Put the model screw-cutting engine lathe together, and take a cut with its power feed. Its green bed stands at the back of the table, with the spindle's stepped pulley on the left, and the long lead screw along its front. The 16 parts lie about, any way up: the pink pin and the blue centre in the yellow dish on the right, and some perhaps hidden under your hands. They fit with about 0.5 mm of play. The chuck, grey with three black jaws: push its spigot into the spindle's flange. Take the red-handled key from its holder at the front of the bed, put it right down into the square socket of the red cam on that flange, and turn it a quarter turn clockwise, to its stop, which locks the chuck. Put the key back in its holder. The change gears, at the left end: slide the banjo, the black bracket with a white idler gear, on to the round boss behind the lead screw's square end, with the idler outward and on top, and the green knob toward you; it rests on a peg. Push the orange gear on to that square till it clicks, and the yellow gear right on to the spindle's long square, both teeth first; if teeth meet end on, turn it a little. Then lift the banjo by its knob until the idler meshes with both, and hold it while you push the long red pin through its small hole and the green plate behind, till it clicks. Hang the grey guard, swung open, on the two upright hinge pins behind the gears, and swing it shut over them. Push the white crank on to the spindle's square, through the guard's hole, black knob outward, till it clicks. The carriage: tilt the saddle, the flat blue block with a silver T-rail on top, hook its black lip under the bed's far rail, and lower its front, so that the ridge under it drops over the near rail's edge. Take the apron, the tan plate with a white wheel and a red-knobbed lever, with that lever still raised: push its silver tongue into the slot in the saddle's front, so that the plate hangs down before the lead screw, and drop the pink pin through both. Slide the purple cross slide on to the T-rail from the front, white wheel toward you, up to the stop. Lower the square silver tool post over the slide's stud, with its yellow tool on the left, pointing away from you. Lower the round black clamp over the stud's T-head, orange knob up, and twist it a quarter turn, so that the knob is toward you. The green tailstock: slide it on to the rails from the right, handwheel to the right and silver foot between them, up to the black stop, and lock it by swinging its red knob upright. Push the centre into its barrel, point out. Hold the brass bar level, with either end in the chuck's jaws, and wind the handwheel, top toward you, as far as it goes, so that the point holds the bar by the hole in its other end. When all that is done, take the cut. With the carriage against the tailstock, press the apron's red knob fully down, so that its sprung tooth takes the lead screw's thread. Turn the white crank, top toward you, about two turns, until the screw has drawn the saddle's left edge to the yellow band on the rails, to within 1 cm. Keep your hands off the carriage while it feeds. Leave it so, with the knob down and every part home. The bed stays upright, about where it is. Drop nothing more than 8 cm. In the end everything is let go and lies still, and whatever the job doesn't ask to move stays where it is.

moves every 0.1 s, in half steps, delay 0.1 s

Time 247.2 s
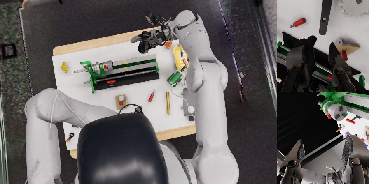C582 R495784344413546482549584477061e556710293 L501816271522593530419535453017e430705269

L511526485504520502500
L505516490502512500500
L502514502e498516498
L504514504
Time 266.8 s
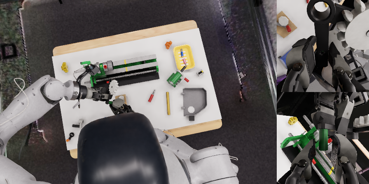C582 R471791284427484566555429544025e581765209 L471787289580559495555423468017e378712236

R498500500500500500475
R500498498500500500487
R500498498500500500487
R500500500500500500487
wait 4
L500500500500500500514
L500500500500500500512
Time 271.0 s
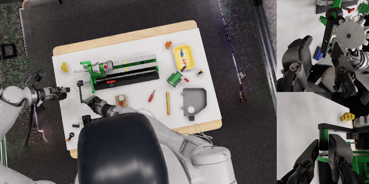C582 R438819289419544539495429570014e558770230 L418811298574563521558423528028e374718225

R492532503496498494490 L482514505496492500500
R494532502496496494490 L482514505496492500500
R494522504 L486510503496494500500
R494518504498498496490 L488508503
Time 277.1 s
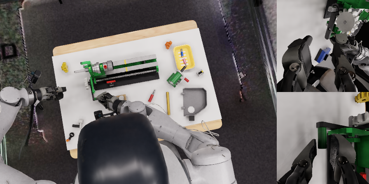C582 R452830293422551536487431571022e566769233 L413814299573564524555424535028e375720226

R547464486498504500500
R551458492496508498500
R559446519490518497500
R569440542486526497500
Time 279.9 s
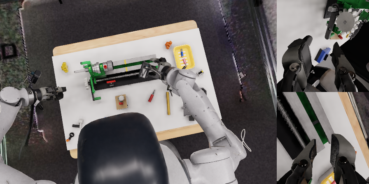C582 R519810334453571553529456585022e588762232 L413814299573564524555424535028e375720226

R538502529496508498500
R547508534492512497500
R563508545492516497500
R538504529496510500500e510490521
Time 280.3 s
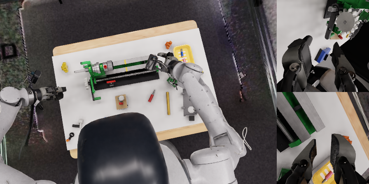C582 R528811340458574553535460584022e588761235 L413814299573564524555424535028e375720226

R538510529496510498500e508490523
R547520534492514495500
R559522541490518497500
R547526538490518499500
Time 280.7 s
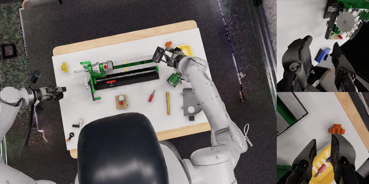C582 R538814347464577553543463582022e588760240 L413814299573564524555424535028e375720226

R536530531490516497500
R522528522492514499500
R517522517494510500500
R513520513496508500500
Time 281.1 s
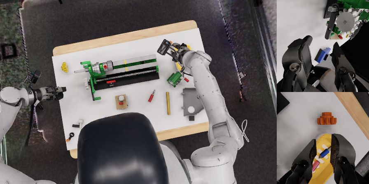C582 R546820352471580552551467579022e585760244 L413814299573564524555424535028e375720226

R505510508
R496510506
R492512505
R492514505
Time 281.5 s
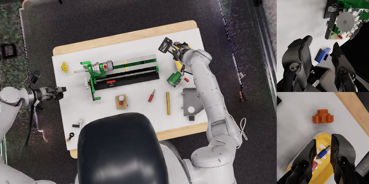C582 R547822354473581552554468578022e584760246 L413814299573564524555424535028e375720226

R492514505
R491514507
R491514507
R494508504
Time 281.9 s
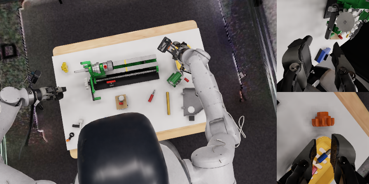C582 R546825356473581552554468578022e583760248 L413814299573564524555424535028e375720226

R494504500
R494502500
R494502500
R496500500
R496500498
R496502498
R496502498
R496502498
R496502498
R496502498
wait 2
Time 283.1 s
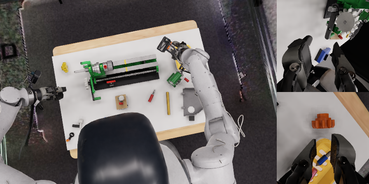C582 R546825356473581552553468578022e582760248 L413814299573564524555424535028e375720226

hold
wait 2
R498500502498496500538
R498500504498492500538
R500498506500496500525
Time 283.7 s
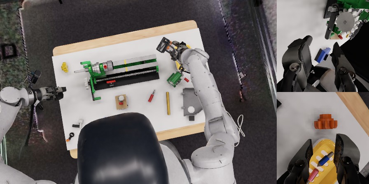C582 R545826356471581551552469580043e582760249 L413814299573564524555424535028e375720226

R506498504500500498507
R506500502
R504498502
R504498502
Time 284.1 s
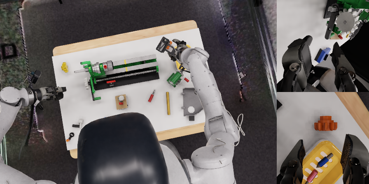C582 R545825356471581550551468580059e582759250 L413814299573564524555424535028e375720226

R504498502
R504498502
R504498502
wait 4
R500506504
R498510506
R495512508
R491512507
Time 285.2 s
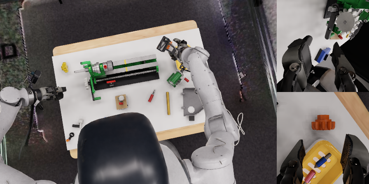C582 R546826357472582550551468580059e582759251 L413814299573564524555424535028e375720226

R491512507
R491512507
R491512507
R491512507
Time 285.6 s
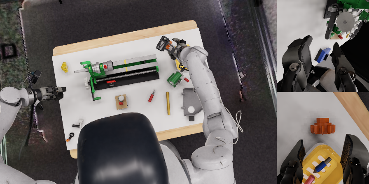C582 R545829359472582550551468580059e580759252 L413814299573564524555424535028e375720226

R491512507
R491512507
R491512507
R492510505
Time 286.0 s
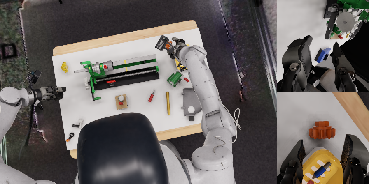C582 R544831361472582550551468580059e578758254 L413814299573564524555424535028e375720226

R492510505
R490512505
R489512507
R489512507
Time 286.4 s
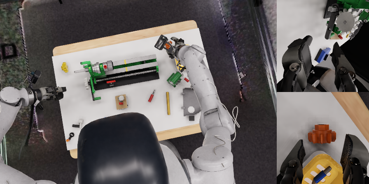C582 R543833362472582550551468580059e577758256 L413814299573564524555424535028e375720226

R491510507
R492510503
R492508503
R494504502
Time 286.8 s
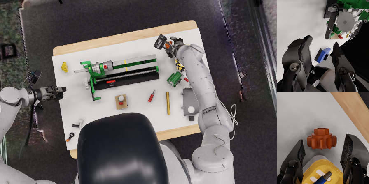C582 R543835363472582550551468580059e575757258 L413814299573564524555424535028e375720226

R494502502
R494500500
R494500500
R494500500
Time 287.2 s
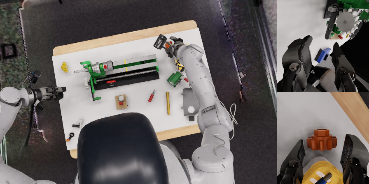C582 R542836363472582550551468580059e575757258 L413814299573564524555424535028e375720226

R496502500
R496500500
R494500500
R494500500
R494500500
R496500500
R496500500
R496500500
R496500500
hold
R498500500500498502460
R498500500500498502460
R502502500500500500460
R504502498500500498460
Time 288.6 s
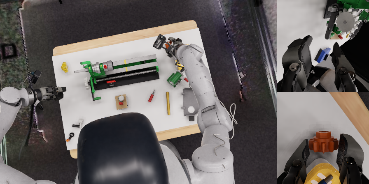C582 R541835363470581550550469581045e575757259 L413814299573564524555424535028e375720226

R504502498500500500460
R502502498500500500460
R504502498
R504502498
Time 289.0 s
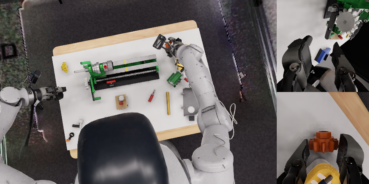C582 R541835363470581550550469581045e575757259 L413814299573564524555424535028e375720226

R504486498
R504472498
R504462502
R504462502
R504478500
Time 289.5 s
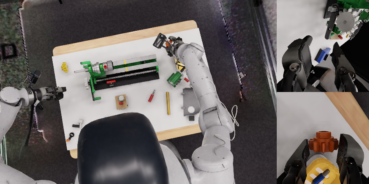C582 R541830363471582550550469581045e576758257 L413814299573564524555424535028e375720226

R502492500
R504500498
hold
hold
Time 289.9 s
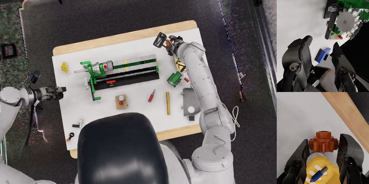C582 R542828363471581550550468581045e577758257 L413814299573564524555424535028e375720226

hold
hold
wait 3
R491474489504492502490 L522488498506510502531
R482448476505484506490 L543476495512518503531
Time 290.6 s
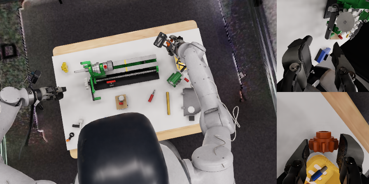C582 R541827363470581550549468581045e578758256 L414814299573564523556424534034e375720226

R484440475507484507490 L552470496514520503520
R484444469508484505490 L551472494514520503500
R477448460507482507490 L553470492514522503500
R475452462507482507490e550486476 L551470492514520503500
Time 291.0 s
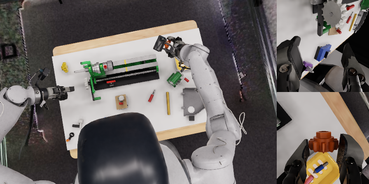C582 R537816357460577549541467585045e584758251 L423809298574564519562424518059e374717226

R473456458507484507490e552480478 L551470494514520503500
R474460452508482503490 L553470492514522503500
R470466449508482505490 L551472494512520503500
R466468449507482507490 L551472494512520503500
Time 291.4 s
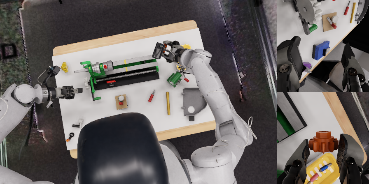C582 R531806348450572548532464588045e593755246 L434803297575565514565424502059e373714226

R466468447507484507490e540478479 L553470492514520505500
R466470447506484504490e541474483 L553470494514520503500
R468478443506482502490 L551470492514522503500
R462476443505482506490 L553472494514522503500
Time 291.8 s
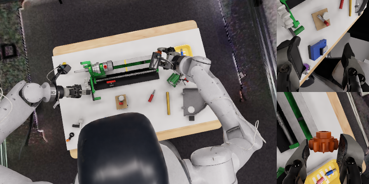C582 R524799338441567545524460589045e599752241 L444798295574566510567427485059e373712227

R464480443505484506490 L553470494514520503500e503504508
R464480445508484505490 L553470494514520503500e505504508
R462480443508484505490e527478488 L555470492514520503500
R462482443505484506490e525478492 L553472492512520503500
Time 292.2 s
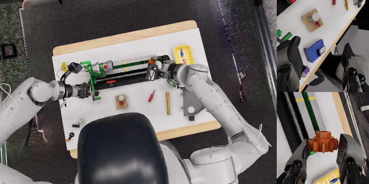C582 R516794327433562541515457589045e603750237 L454792294573568505566431469059e374712229

R465488439506482504490 L552468496514520503500
R463488439508482505490 L553468494514522503500
R461488441505482506490 L553468494514522503500
R461492439505480506490 L553470494514522503500
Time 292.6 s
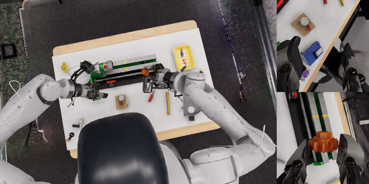C582 R508790316426557536506453588045e607747234 L464787292572569501562436453059e376711233

R459494438507480507490 L555468494516522503500
R463496441507482507490 L553470494514520503500
R464500445505480508490 L547478494512516503500
R468504451505480506490 L539486495510514503500
